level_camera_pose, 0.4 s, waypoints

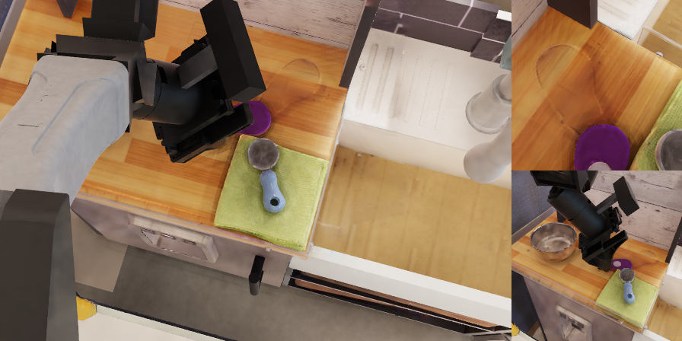R -51 747 244, 60 78 16, 29 -3 -96, 49. Camera 769, 0 97 25, 100 0 0
R487687311560578516529497404049

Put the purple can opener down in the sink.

R487690310559579516530497405050
